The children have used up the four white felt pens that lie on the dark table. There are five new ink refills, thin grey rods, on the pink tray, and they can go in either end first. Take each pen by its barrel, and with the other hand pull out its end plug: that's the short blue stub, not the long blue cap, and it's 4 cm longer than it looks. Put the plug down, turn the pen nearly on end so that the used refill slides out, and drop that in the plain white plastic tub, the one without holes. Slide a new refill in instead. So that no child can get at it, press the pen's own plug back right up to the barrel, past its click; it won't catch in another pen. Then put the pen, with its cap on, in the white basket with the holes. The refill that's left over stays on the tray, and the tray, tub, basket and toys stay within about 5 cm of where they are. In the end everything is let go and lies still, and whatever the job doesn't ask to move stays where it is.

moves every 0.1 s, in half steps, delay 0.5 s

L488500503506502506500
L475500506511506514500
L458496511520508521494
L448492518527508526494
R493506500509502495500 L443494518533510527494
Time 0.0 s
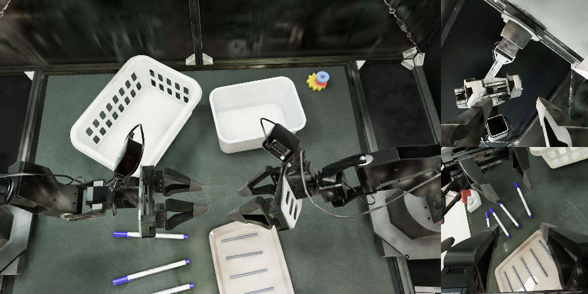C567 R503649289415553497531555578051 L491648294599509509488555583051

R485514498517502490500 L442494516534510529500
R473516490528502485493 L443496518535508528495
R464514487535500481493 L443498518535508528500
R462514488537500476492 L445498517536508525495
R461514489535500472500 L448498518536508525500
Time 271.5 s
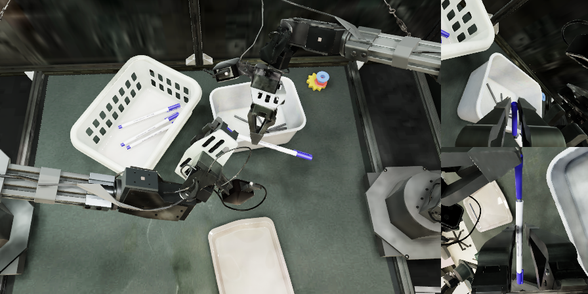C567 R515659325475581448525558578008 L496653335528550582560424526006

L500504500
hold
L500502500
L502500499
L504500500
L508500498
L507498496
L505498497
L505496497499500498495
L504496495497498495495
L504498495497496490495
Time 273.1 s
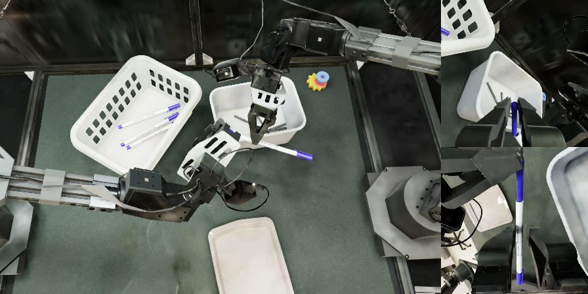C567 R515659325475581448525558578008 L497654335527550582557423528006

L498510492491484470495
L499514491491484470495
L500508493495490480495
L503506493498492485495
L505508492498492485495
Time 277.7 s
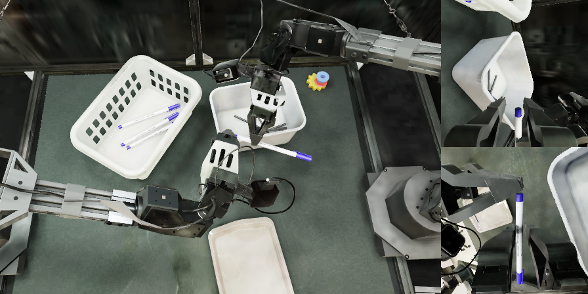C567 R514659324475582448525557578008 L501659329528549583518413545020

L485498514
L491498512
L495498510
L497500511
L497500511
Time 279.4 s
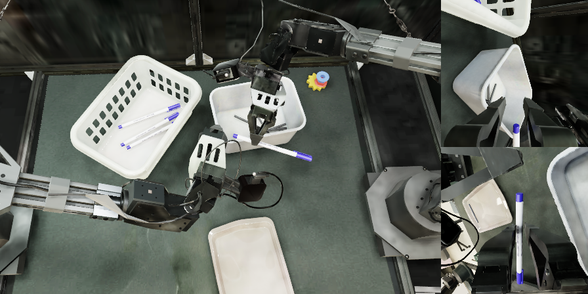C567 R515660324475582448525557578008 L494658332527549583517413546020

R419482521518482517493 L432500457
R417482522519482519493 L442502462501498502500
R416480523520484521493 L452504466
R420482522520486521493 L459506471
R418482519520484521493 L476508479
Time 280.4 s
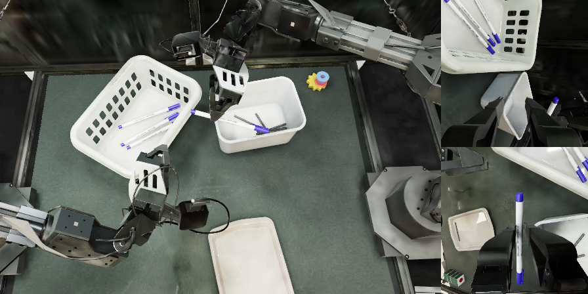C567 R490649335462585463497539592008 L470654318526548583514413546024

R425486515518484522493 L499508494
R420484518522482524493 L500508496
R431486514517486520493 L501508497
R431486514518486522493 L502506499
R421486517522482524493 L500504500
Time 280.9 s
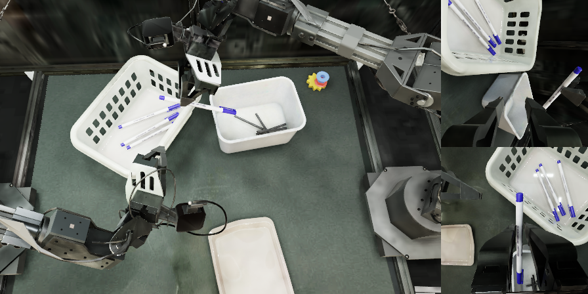C567 R475644340453583470480524595008 L469654318526548584514413546024

R435490511517486520493
R439514507513490511493
R436536510512492504493
R448534506510494501493
R463548497507496496493
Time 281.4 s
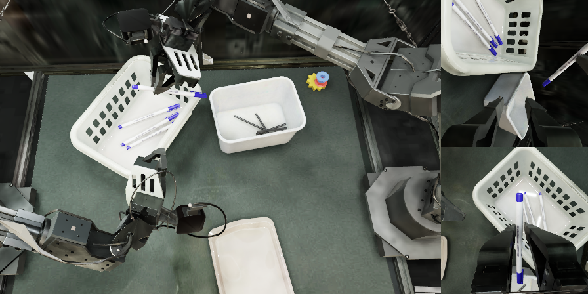C567 R462641346443579476466504594008 L469655317526549584515413546024

R472560491506498491493
R474560492506498491493
R479566489505500490493
R483572487505500490493
R485566486505500490493
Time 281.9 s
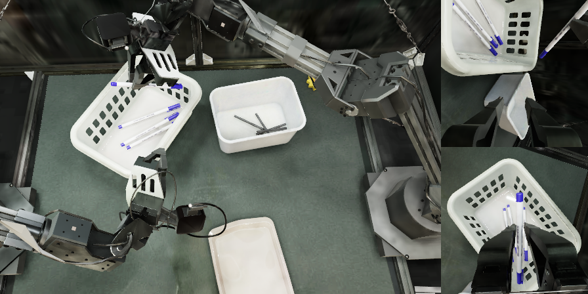C567 R452647350442579480461495592008 L469655317526549584516413546024

R485568486505500490493
R486564488505500490493
R486556488505502492493
R487534487
R487528487502500496493
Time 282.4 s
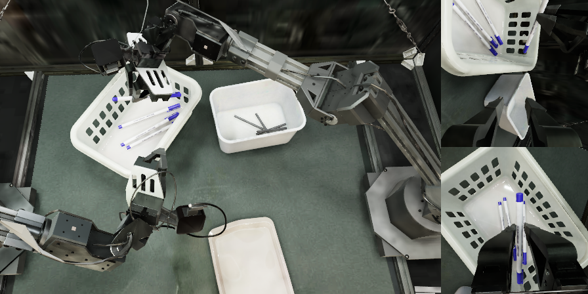C567 R450662350450585483460494591008 L469655317526549584516413546024

R490530487
R488530488502500496493
R487514487
R487510487
R487510487500502500493
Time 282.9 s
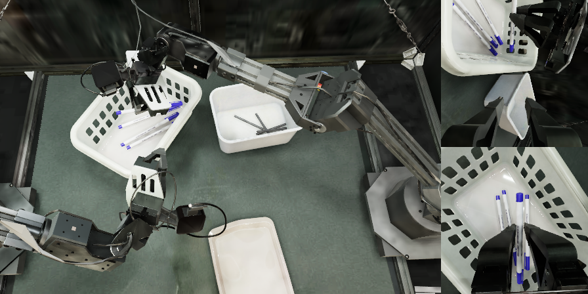C567 R449672350455588486459494591008 L469655317526549584516413546024

R488516488501502497493
R488518488
R487514487
R487508487503500501493
R489504486
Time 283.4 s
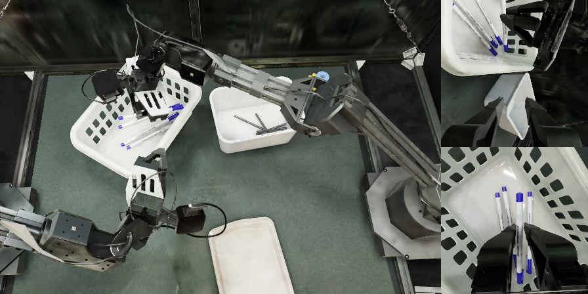C567 R449677349458590487459494591008 L469655317526549584516413546024

R489502486
R490500487
R490500487
R491500489
R492498491
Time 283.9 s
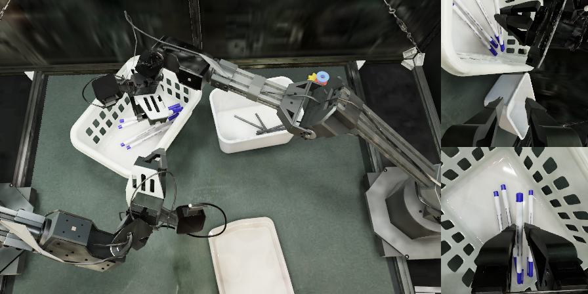C567 R449680350460591488459494591008 L469655317526549584516413546024

R493496492498500501514
R496498498498500501511
R500498500500500500508
hold
hold
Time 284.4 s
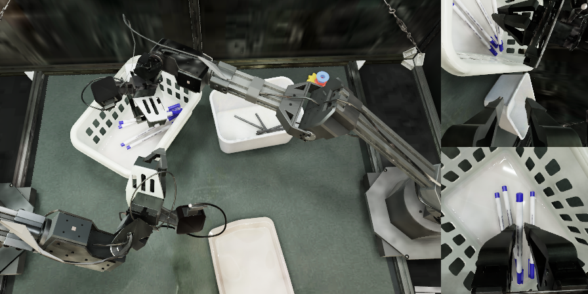C567 R448681348459591488459494591008 L469655317526549584516413546024

hold
hold
hold
hold
hold
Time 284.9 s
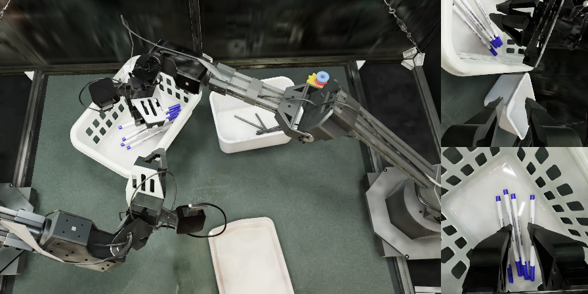C567 R447680348459590488459494591018 L469655317526549584516413546024

R508474502
R515448505
R521412508
R525378515
R529362517501500506500
R533356524502502508500
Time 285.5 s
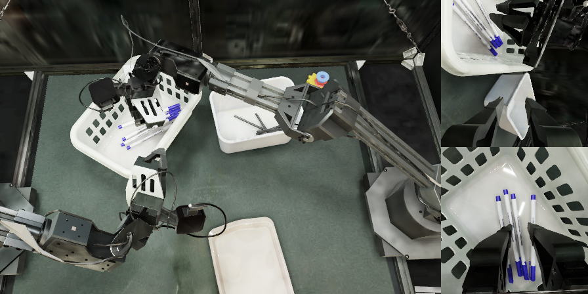C567 R448681348460591488459494591018 L469655317526549584516413546024

R548360522502504508507
R561362517504504507507
R566382509503502505510
R562406507502500503506
R541442506
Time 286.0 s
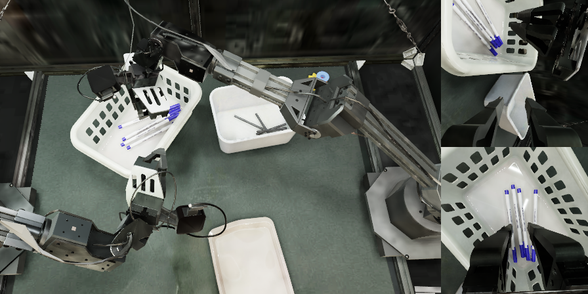C567 R453665347462592486457496590018 L469655317526549584516413546024

R522466510
R511482507
R509484506
R507482508
R505480509
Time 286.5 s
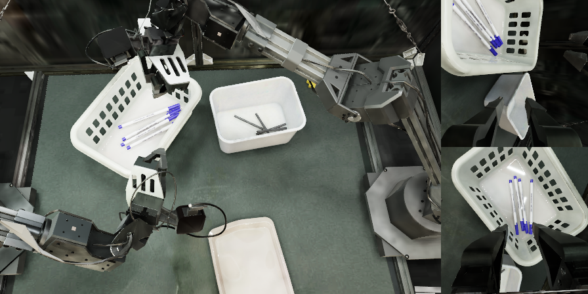C567 R464644348461591487459495591029 L469655317526549584516413546024

R503486510
R501492506
R501496502
hold
hold
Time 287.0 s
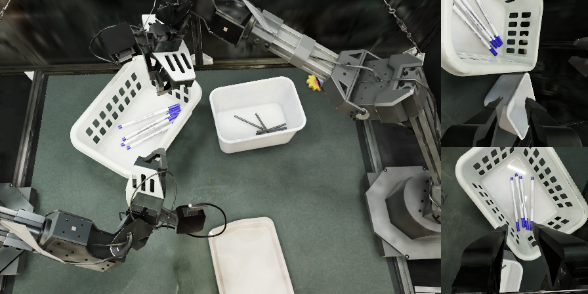C567 R465643348460591487458495591029 L469655317526549584516413546024

hold
hold
hold
hold
hold
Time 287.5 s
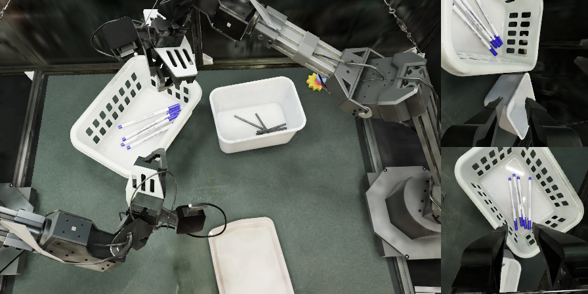C567 R466642349460591488459494591029 L469655317526549584516413546024

hold
hold
hold
hold
hold
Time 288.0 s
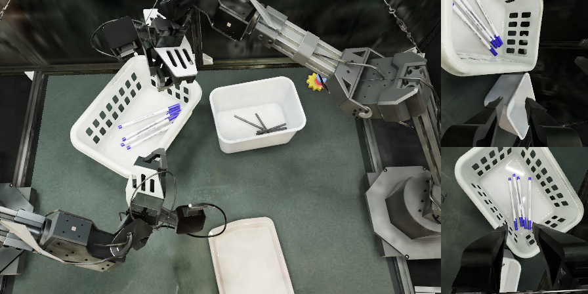C567 R466642349460591488459494591029 L469655317526549584516413546024

hold
hold
hold
hold
hold
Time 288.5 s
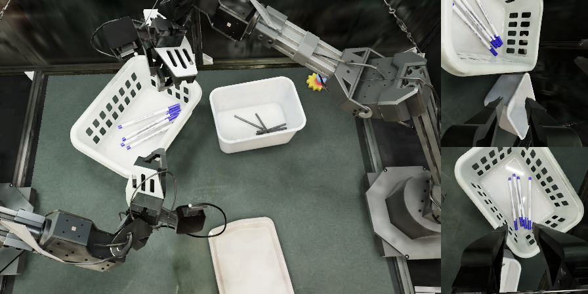C567 R466642349460591488459494591029 L469655317526549584516413546024

done
